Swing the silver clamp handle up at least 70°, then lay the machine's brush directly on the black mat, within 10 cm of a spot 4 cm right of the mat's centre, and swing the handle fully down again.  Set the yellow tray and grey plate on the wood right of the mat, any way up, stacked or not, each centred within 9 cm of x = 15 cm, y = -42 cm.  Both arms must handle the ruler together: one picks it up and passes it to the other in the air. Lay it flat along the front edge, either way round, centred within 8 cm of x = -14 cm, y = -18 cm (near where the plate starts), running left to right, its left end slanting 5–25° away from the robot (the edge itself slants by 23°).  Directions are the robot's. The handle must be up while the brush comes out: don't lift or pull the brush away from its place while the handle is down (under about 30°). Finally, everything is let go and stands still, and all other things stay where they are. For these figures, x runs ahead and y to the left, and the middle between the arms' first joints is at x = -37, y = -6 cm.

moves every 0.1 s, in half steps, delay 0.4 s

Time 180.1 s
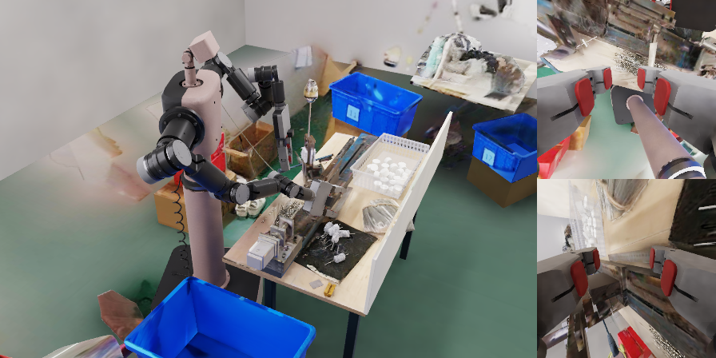C535 R578823674553560560465580452100e473743583 L521785693513598484475488404055e498732744

hold
hold
hold
L500500500500500500506
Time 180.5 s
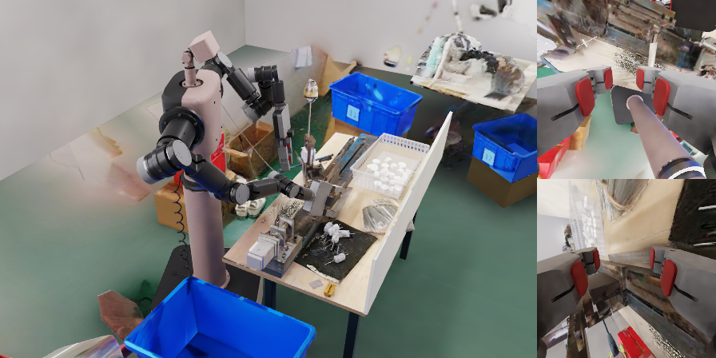C535 R578823674553560560465580452100e473743583 L521785693513598484475488404055e498732744

hold
L500500500500500500505
hold
hold
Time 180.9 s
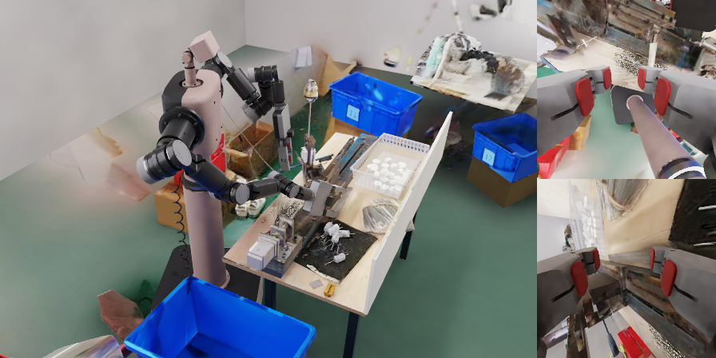C535 R578823674553560560465580452100e473743583 L521785693513598484475488404049e498732744

hold
R498502499497498496500
R497502501494496494500 L500500500500500500506
R495504502493496496500
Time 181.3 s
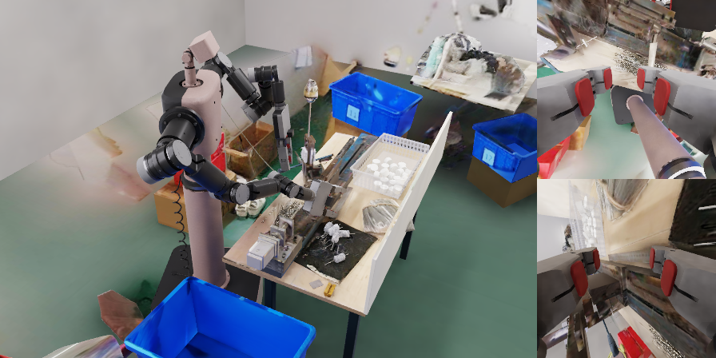C535 R578823674553560560465580452100e473743583 L521785693513598484475488404055e498732744

R496504503491494495500
R496504503492494494500
R496502503492494494500
R496504503491494495500 L500500500500500500507
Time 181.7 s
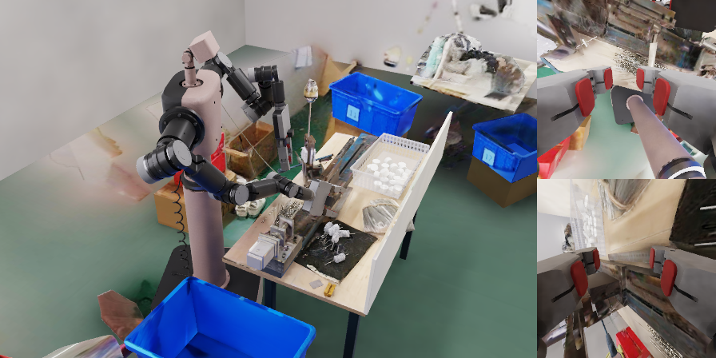C535 R577823674554560559467580449100e472744583 L521785693513598484475488404055e498732744

R498504504491494495500
R499504502493494496500
R498504499
R499504497
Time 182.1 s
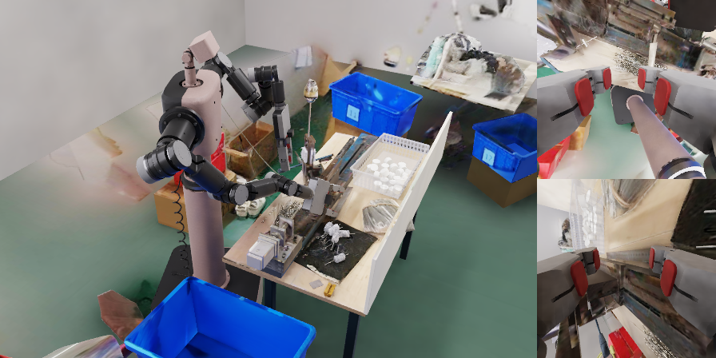C535 R577823675554561558473578444100e472744584 L521785693513598484475488404050e498732744

R499504497 L500500500500500500506
hold
hold
hold
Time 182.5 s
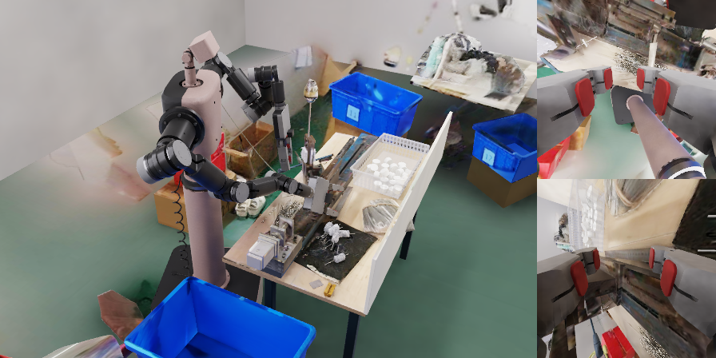C535 R577823676554562558476577440100e472743585 L521785693513598484475488404056e498732744

hold
hold
hold
L500500500500500500505
